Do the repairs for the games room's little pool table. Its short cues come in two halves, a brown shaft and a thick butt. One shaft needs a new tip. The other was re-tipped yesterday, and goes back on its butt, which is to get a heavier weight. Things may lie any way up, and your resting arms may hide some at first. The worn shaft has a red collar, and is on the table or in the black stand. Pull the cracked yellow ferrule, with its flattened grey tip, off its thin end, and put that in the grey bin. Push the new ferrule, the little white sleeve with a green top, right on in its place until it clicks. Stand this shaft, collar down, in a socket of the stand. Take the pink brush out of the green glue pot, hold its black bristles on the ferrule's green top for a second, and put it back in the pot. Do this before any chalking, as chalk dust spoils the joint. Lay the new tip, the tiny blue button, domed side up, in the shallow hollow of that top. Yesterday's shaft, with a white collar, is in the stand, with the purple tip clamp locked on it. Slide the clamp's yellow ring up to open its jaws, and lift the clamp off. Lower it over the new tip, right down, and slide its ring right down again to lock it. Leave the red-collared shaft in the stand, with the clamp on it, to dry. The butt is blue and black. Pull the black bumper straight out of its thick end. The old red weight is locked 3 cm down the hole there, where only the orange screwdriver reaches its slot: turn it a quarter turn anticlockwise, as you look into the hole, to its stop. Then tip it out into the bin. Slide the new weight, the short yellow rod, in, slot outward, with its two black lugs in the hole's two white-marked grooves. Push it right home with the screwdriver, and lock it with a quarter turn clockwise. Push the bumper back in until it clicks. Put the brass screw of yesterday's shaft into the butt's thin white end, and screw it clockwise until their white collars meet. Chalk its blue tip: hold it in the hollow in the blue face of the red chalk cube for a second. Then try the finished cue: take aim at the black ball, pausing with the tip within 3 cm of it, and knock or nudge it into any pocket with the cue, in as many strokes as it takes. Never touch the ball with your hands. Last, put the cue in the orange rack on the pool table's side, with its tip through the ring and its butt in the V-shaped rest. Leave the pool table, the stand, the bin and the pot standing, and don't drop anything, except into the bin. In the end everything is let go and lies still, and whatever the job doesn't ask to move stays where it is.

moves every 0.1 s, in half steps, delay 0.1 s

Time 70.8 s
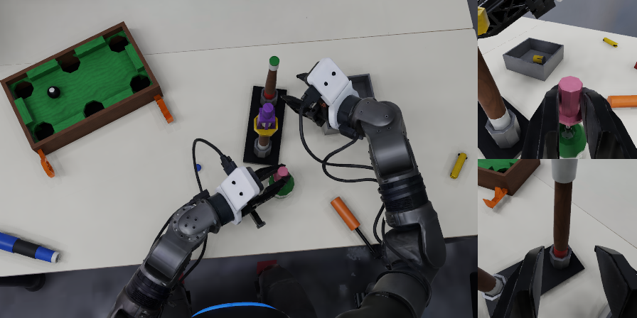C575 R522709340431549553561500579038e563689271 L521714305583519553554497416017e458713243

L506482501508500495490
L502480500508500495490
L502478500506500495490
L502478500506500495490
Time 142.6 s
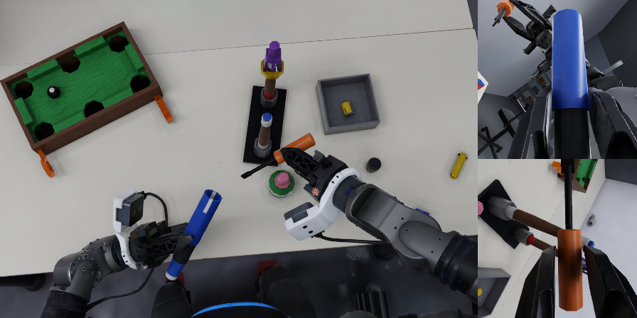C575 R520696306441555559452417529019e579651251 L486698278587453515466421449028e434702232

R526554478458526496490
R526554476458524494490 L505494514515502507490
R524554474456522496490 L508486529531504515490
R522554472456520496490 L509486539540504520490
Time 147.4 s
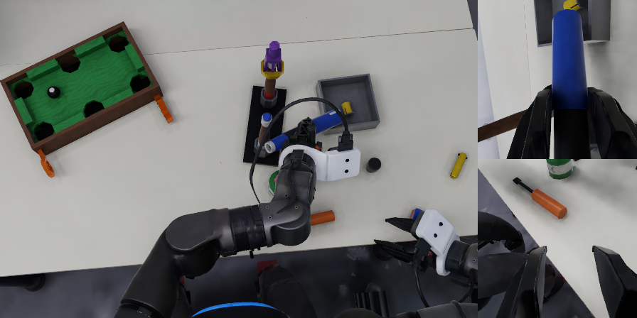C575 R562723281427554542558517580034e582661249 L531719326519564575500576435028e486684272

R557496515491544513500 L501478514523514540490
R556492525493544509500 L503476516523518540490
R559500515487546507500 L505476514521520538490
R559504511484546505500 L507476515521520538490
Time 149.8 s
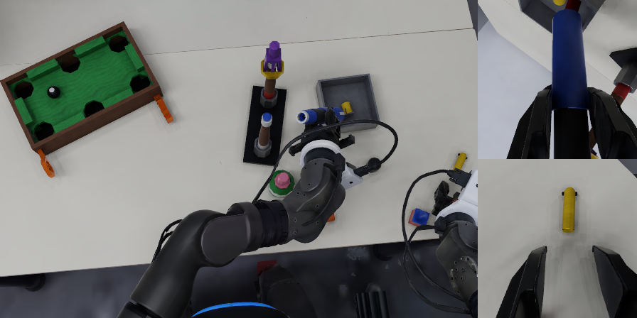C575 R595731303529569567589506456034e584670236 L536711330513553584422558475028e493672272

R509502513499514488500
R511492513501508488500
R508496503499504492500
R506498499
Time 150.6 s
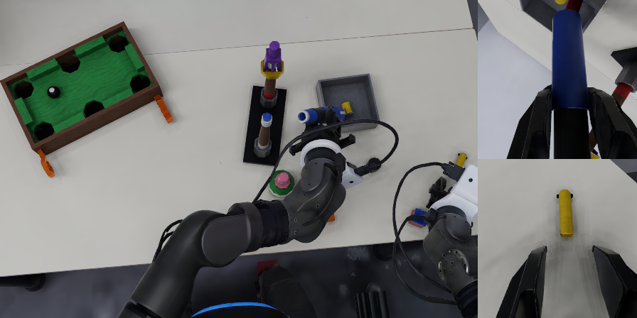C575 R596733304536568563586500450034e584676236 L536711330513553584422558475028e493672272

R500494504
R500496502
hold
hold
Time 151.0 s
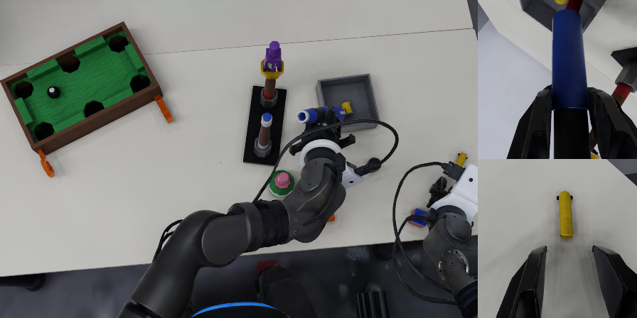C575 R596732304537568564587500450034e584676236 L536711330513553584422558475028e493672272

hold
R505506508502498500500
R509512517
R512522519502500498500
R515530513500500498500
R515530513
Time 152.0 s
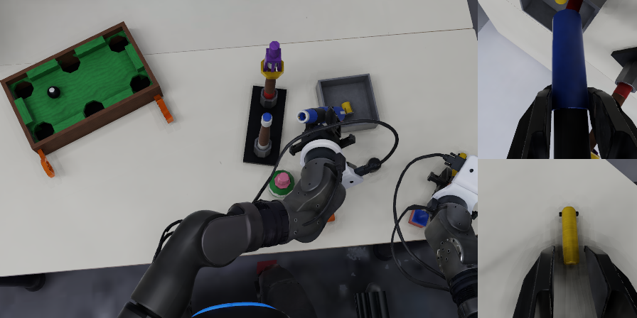C575 R599737310536564567587502451012e582683239 L536711330513553584422558476028e493672272

R502502500500500500488
R500502500500500500488
R500502500500500500488
R498488500 L477486484497502494490
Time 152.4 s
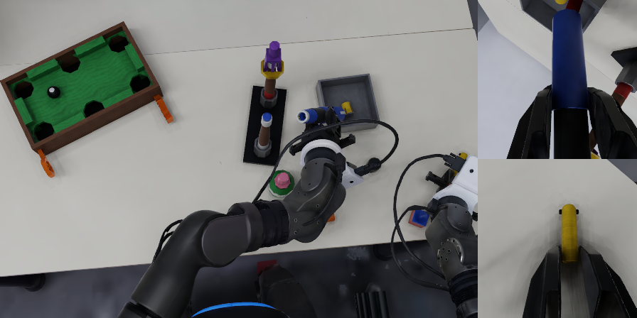C575 R600737310537564567588501452013e582683239 L536711330513553584422558476028e490670274

R498476500 L454474470495504490490
R496466500 L448470451493508485490
R494460503504498502490 L453472442491510483490
R492458503504496500490 L453468444492510481490
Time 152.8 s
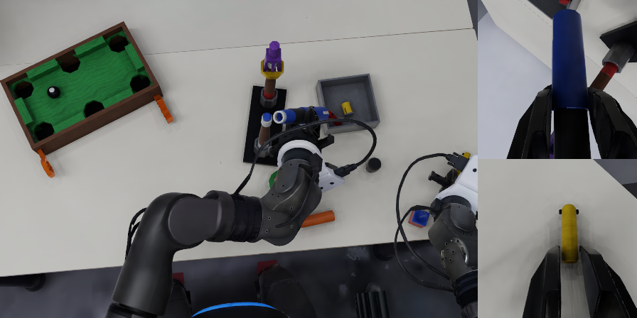C575 R600733310537564567588500452013e583680238 L525706326517554582426562475028e480665278

R490460503504494498490 L457466442492512479490
R486462505508486495490 L452464446492510479490
R482464504513480491490e502490476 L452460448492510477490
R478464504517476487490e500494472 L456462446492512475490
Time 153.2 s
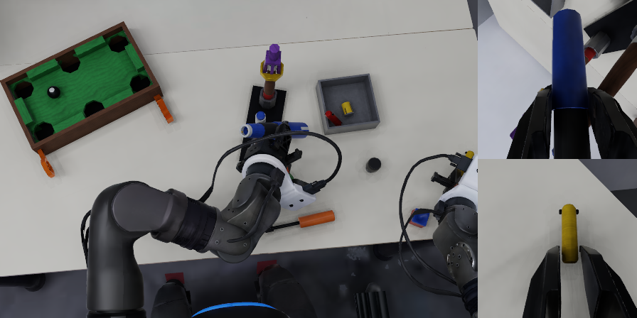C575 R598728308534562570590498457013e584676235 L514701319525556579432568474028e464660279

R477458510519472484490 L456462446492512473490
R475460508519472484490 L452462446492512471490
R475462506517472485490 L461464444492516471490
R471460506519468484490 L461466444491520467490
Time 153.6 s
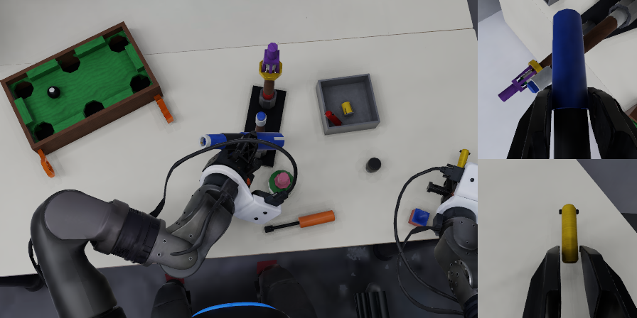C575 R595723308528553580596493471013e584674231 L502695312534555576442576472028e446659273

R468458503520464482490 L463466443489524463490
R475464506517474487490 L484476452490520473490
R472466504517472487490 L500478458492522471490
R468464501519468486490 L499484462491524465490
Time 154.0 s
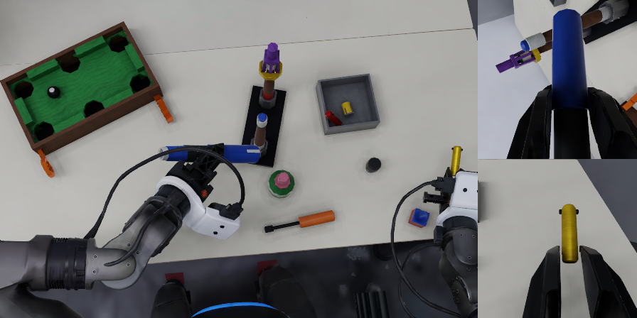C575 R591718308517544588598486488013e584672228 L495691305550551570454584471028e430660259

R462462497522462482490 L489494469487520459490
R462460499524460480490 L506496476488524457490
R462462499524460480490 L519508488488522457490
R464466495522462480490 L522518500488520457490
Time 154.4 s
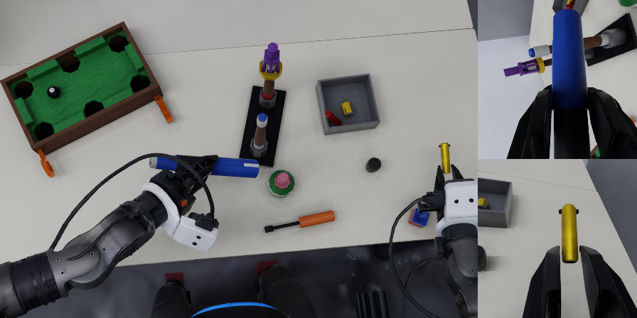C575 R584712307500531595597475509013e583672225 L492692303566543561471590468028e425662251

R462470493520462480490 L537532511486518457490
R462470493520462480490 L544542522486516457490
R464474493518464481490 L550546530487512463490
R468476493517468485490 L547546534489510467490
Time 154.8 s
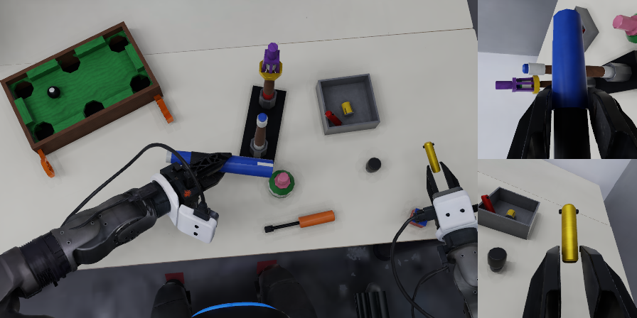C575 R578707306480522596588462527013e583673224 L499700307581530551490592462028e427671256

R472480494515474487490 L543538532492508471490e539566537
R469482491515472485490 L522520520496504482490e523544516
R463482491517468483490 L505498510499500490490
R457480492520466482490e496526504 L502482504503500494490
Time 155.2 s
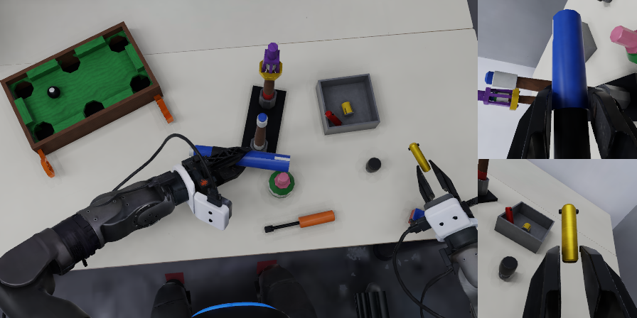C575 R572703306464515592577450538013e583676225 L504707311585523548498591459028e432679261

R455482490520466480490 L504486498
R453484492520466478490 L504488496
R451482492522466478490 L506486497499502494490
R449486492522468476490 L506490497
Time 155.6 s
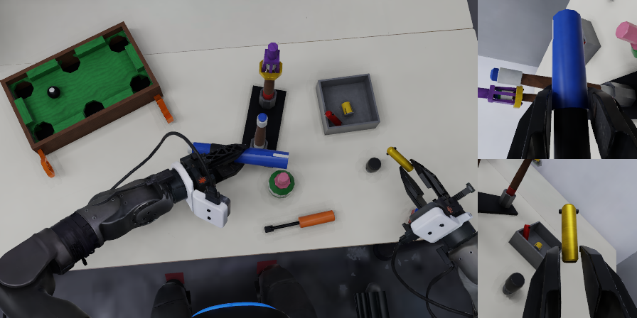C575 R563700305447509584560434545013e582679226 L504706311585522548499591460028e432679261

R445492491522470476490 L504492496
R442494493522472474490 L502496496
R442494497524474472490
R438498499523478468490
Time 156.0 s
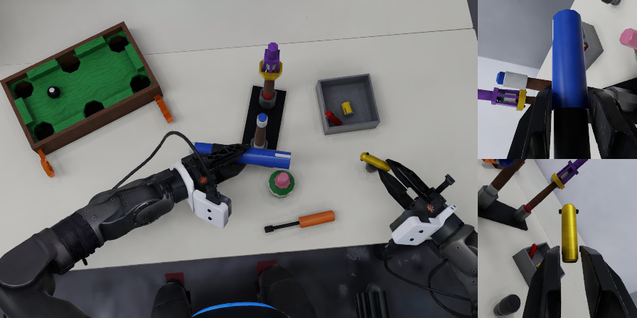C575 R554699304434510575539419545013e582682229 L505705311586521547500591459028e432679261

R434498500525482466490
R440504503521488468490
R447504506519494471490
R457502504516496475490
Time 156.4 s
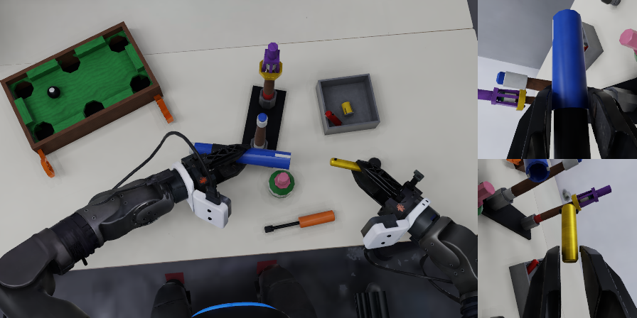C575 R543700304430515570516408537013e581684230 L505705311586521547500591459028e432679261

R472498504511498487490
R478498504507500489490
R478500504505502490490
R476502502505502490490
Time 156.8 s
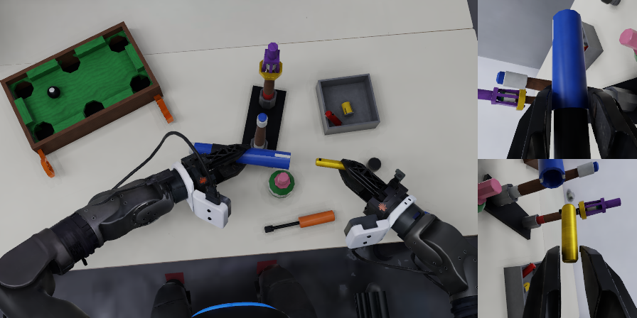C575 R539701305432519571506405532013e581685230 L505705311586521547500591459028e432679261

R478504502505500492490
R478504500503500492490
R478504500503500492490
R480502500503500492490
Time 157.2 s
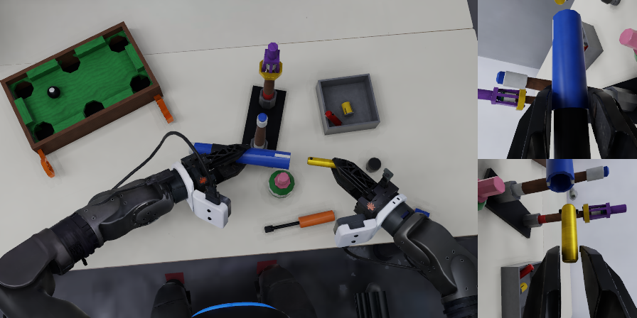C575 R537702306434523572499404529013e581686230 L505705311586521547500591459028e432679261

R484500499
R488498497
R490498497
R492498497
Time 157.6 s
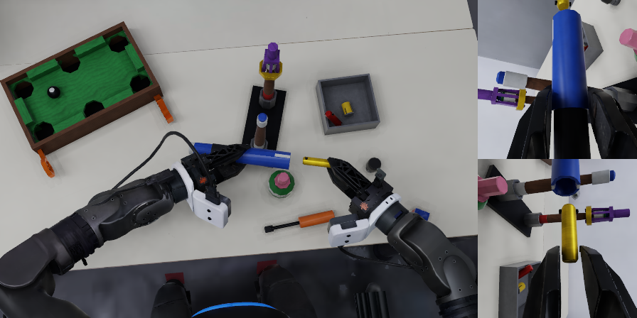C575 R536703306435524572495404528013e580686230 L505705311586521547500591459028e432679261

R492498497
R494496497
R496496500
hold
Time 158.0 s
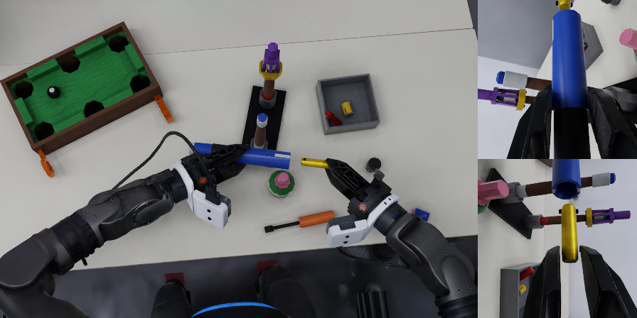C575 R535703306434524572496404528013e580686230 L505705311586521547500591459028e432679261

hold
hold
hold
R488504501508500501490
R476508502516498501490
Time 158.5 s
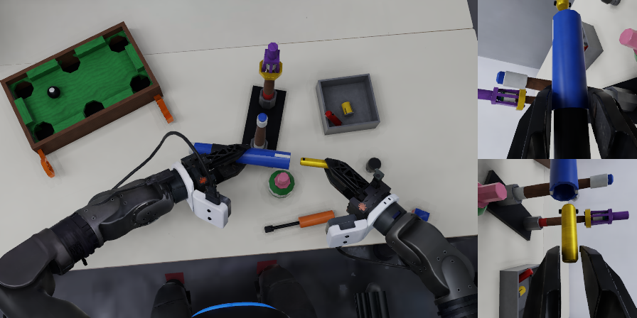C575 R534702306434522572498404527013e580687230 L505705311586521547500591459028e432679261

R480510500514496499490
R490510499506496497490
R490508499
R482504502
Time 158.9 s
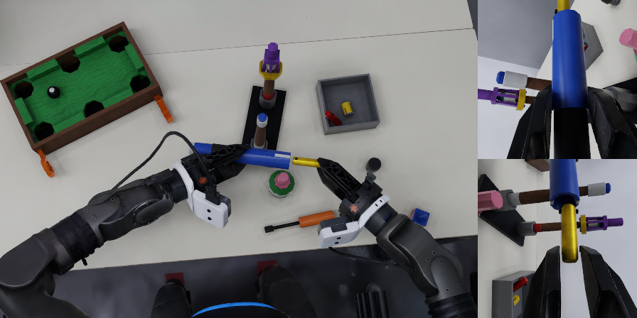C575 R532703306433517572499402522013e579690231 L505705311586521547500591459028e432679261

R476504502
R476504502
R474506500
R470504499 L504498496
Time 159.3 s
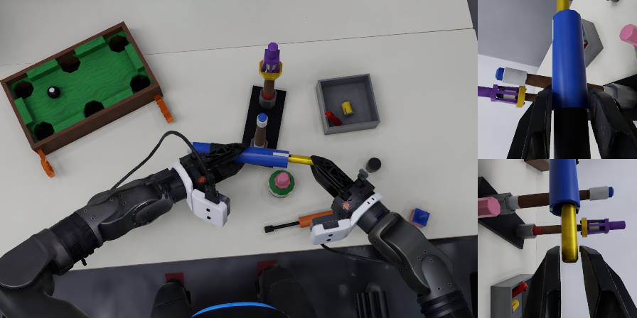C575 R529704308435517574499402522012e578692232 L504706312585522549500591459028e432679261

R468502497 L508496495
R466500493500494498490 L511496491
R467500491500492498490 L513494489500506498490
R463498489502490498490 L515494487500508496490
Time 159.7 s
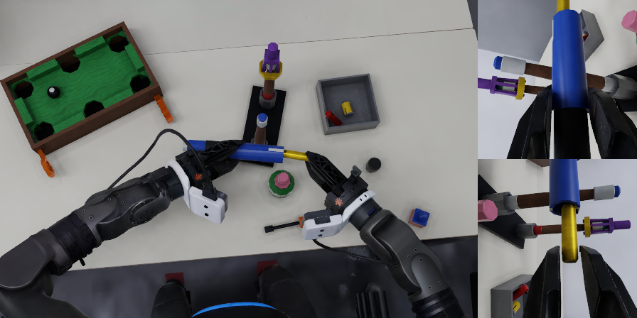C575 R527705309437518576499403523012e576694233 L502707313583523551500591459028e432679260

R461498487502488498490 L517492485500508496490
R459496484502488500490 L521492484500510496490
R461494483502486500490 L524490480501510494490
R465492483504486500490 L524490480501512494490
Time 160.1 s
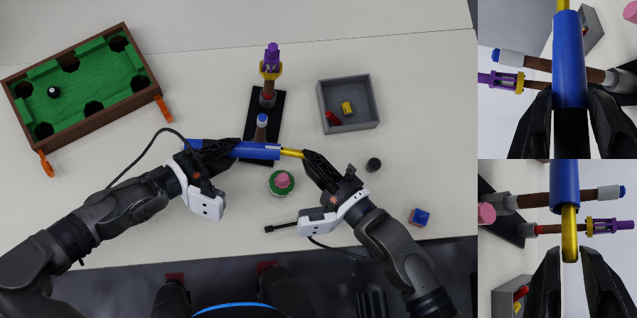C575 R526705310439519577499403523013e576695233 L501707314582524553500591459028e431679260

R466492481504484500490 L526488478501512494490
R467490481504484500490 L526488478501512494490
R467490481504484500490 L526488478501512494490
R467490481504484500490 L526488478501512494490
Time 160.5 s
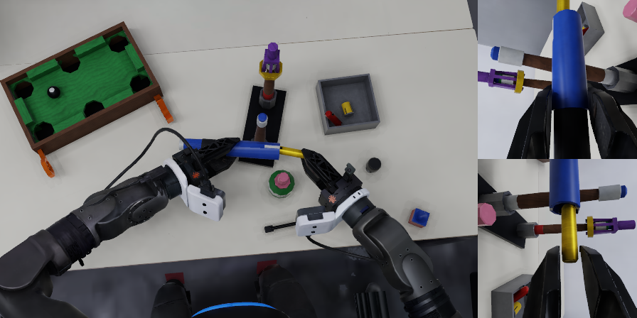C575 R526705311439519577498403523012e576695233 L501707314581524553500591459028e431679260

R467490481504484500490 L526488478501512494490
R467490481504484500490 L526488478501512494490
R467490481504484500490 L526488478501512494490
R467490481504484500490 L526488478501512494490
R468492479504484500490 L526488478501512494490
R468490479504484500490 L526488478501512494490
R467490481504484500490 L526488478501512494490
R466490479504484500490 L526488478501512494490
R466492479504484500490 L526488478501512494490
R480490478504484500490 L526488478501512494490
R494490475504484502490 L526488476501512494490
R492492475502484502490 L526488478501512494490
R496492480502486502490 L521490484500510496490
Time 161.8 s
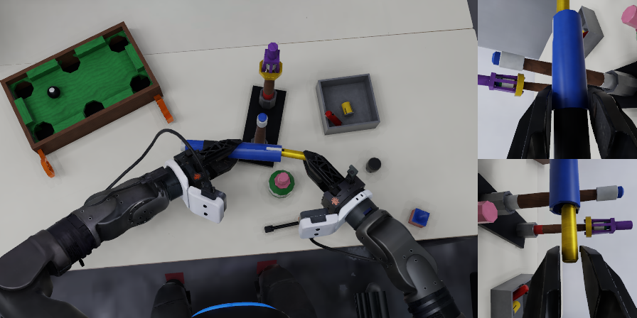C575 R527705309437518576498403522012e576694232 L502707313583523551500591458028e432679260

R501494484502488500490 L517492487500508496490
R505494484502490500490 L515492489500508496490
R501496488500492500490 L511492493
R501496490500494500490 L506494497
